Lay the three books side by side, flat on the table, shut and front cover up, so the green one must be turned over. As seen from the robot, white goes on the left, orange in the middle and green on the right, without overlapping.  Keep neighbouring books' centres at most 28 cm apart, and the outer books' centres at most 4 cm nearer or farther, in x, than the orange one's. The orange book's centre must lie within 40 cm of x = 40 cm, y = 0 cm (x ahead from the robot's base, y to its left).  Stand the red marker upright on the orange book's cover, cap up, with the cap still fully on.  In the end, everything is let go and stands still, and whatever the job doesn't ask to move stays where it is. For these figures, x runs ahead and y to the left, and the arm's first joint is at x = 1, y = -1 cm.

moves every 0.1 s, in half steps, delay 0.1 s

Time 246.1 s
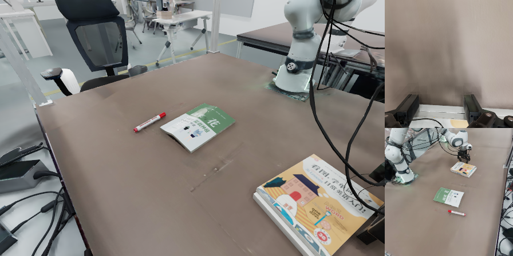C540 R599609291500600499418500443064e610474391

R483488590502472499500
R482486578502478499500
R485484565502486499500
R500484539503492501500
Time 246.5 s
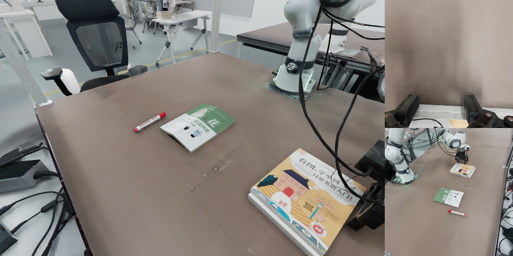C540 R597609298500600500425500434064e609470394

R513488516
R526490500
R535492489
R536466488
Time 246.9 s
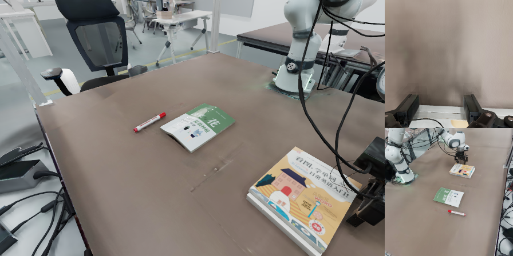C540 R598608299500600500427500432064e609469395

R535444489
R517408495
R501376502
R470408500
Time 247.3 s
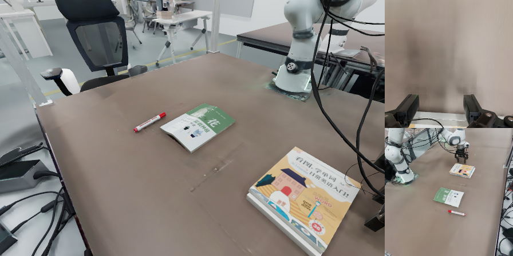C540 R602602295500600499428500431064e610468396

R454452498502506499500
R452494499504504498500
R465532504
R485546505
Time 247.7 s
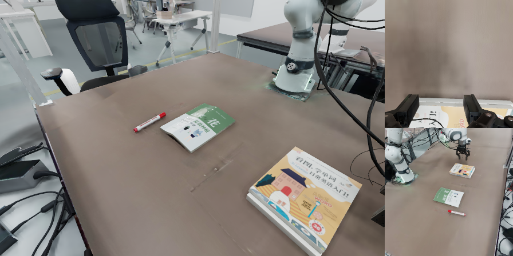C540 R596593294499600499426498433064e610465398

R499550503
R504544500
R505536496
R502528495
